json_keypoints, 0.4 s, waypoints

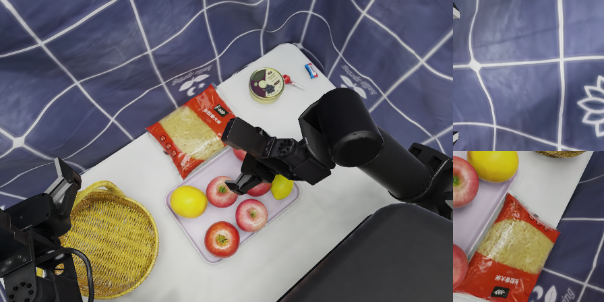R 324 -96 129, 51 29 -81, 53 -85 3, 107. L 461 224 340, 95 -14 -27, -15 -99 -1, 107. Camera 168 45 832, 25 -19 -95, -60 -80 0
{"right": {"points": [262.7, -130.5, 226.4, 290.5, -41.8, 127.6, 357.1, -149.5, 130.9]}, "left": {"points": [346.1, 240.9, 372.0, 451.4, 161.7, 339.5, 469.8, 286.9, 340.3]}}

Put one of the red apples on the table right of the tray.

{"right": {"points": [232.8, -90.0, 203.4, 239.3, -3.0, 99.5, 319.7, -100.7, 99.7]}}
